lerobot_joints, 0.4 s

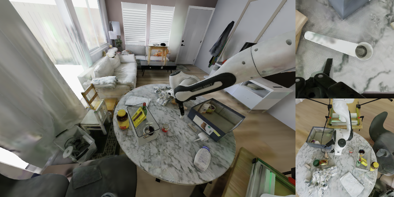R joints -7 33 3 -100 -21 117 -36, 585 -105 86, -28 -27 -92, -70 71 0, 88. Camera 381 449 609, 60 -50 -63, -61 -79 5
{"j1.pos": -6.7, "j2.pos": 33.3, "j3.pos": 3.1, "j4.pos": -99.5, "j5.pos": -20.7, "j6.pos": 116.7, "j7.pos": -36.5, "grip.pos": 100}

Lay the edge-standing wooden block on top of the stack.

{"j1.pos": 1.7, "j2.pos": 26.4, "j3.pos": 3.5, "j4.pos": -113.6, "j5.pos": -34.4, "j6.pos": 115.1, "j7.pos": -34.7, "grip.pos": 100}
